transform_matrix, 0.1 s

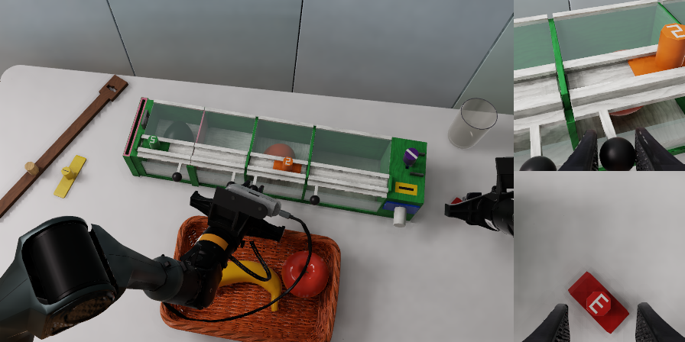R 398 -388 68, 49 5 -87, 11 -99 1, 37. L 361 15 94, 85 -27 -45, -29 -96 2, 18. Camera 20 -35 939, 41 5 -91, 12 -99 0
right matrix: 0.862 0.111 0.495 0.398 0.100 -0.994 0.048 -0.388 0.497 0.008 -0.868 0.068; gripper: 0.037
left matrix: 0.433 -0.286 0.855 0.361 -0.107 -0.958 -0.267 0.015 0.895 0.024 -0.445 0.094; gripper: 0.018

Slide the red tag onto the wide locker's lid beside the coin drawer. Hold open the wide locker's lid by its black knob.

right matrix: 0.862 0.112 0.494 0.398 0.101 -0.994 0.048 -0.388 0.496 0.009 -0.868 0.068; gripper: 0.036
left matrix: 0.432 -0.287 0.855 0.361 -0.114 -0.958 -0.264 0.015 0.895 0.017 -0.446 0.094; gripper: 0.036
